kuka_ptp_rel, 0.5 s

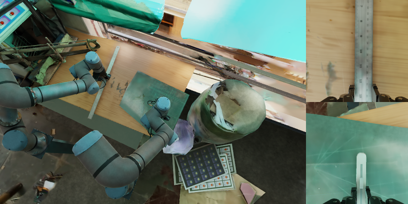R joints 66 -75 120 -134 -90 -10, 497 -402 47, 0 0 -100, 23 97 0, 16. L joints 58 -57 95 -127 -90 -38, 614 108 30, 0 0 -100, -12 99 0, 30. Camera 212 -455 1273, 28 11 -95, 38 -93 0

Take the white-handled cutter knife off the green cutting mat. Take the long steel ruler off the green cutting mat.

R: GRIP(0.2)
L: PTP_REL {A1 0.68, A2 -0.55, A3 1.11, A4 -0.55, A5 -0.03, A6 0.97}
L: GRIP(0.3)
